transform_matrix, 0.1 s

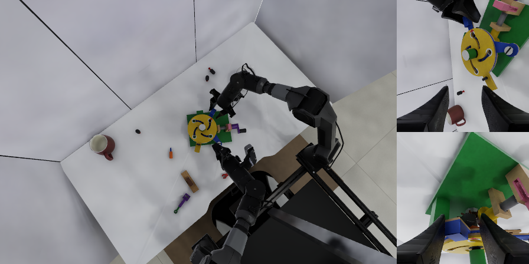R 408 -94 86, -1 50 -87, -100 2 3, 41. L 267 24 212, 81 -7 -58, -58 4 -82, 40. Camera 240 140 1022, 15 -12 -98, -63 -78 0
right matrix: -0.035 -0.999 -0.014 0.408 -0.868 0.023 0.496 -0.094 -0.495 0.029 -0.868 0.086; gripper: 0.041
left matrix: -0.079 -0.577 0.813 0.267 -0.997 0.040 -0.068 0.024 0.006 -0.815 -0.579 0.212; gripper: 0.040

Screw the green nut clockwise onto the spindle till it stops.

right matrix: -0.047 -0.999 0.025 0.390 -0.864 0.053 0.501 -0.093 -0.501 0.002 -0.865 0.089; gripper: 0.026
left matrix: 0.206 -0.601 0.772 0.287 -0.954 -0.298 0.023 0.021 0.217 -0.741 -0.635 0.202; gripper: 0.041
